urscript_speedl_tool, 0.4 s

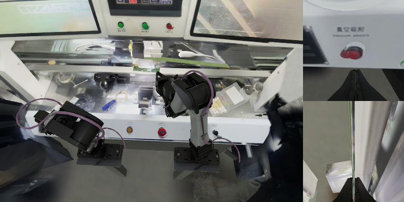R 32 743 579, -29 8 95, -1 100 -9, 2. L -399 848 304, -5 96 27, 100 6 -2, 0. Camera 857, -1 87 49, 100 1 0

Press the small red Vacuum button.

speedl(in_tool([0.000, -0.008, -0.001, 0.04, -0.01, 0.00]), a=5) # right
rq_move(163) # right
speedl(in_tool([0.000, 0.000, 0.000, 0.00, 0.00, 0.00]), a=5) # left
rq_move(255) # left
